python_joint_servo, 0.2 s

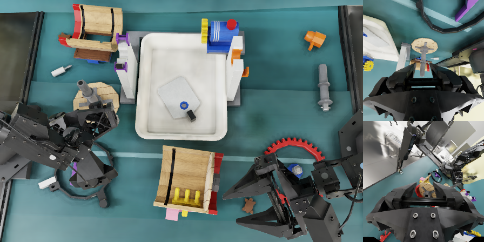R joints 26 -14 54 23 -20 -54, -150 -93 186, -28 88 -39, 72 46 52, 52. L joints -16 -3 43 36 73 37, 57 227 103, 62 10 -78, -28 96 -10, 42. Camera -176 0 785, 30 2 -95, 3 -100 -1
right.servo_j([0.456, -0.242, 0.944, 0.398, -0.344, -0.935])
right.gripper.move(0.052)
left.servo_j([-0.271, -0.057, 0.752, 0.630, 1.278, 0.650])
left.gripper.move(0.042)

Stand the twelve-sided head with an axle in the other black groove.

right.servo_j([0.364, -0.402, 0.874, 0.374, 0.049, -0.765])
right.gripper.move(0.053)
left.servo_j([-0.257, 0.025, 0.800, 0.731, 1.263, 0.717])
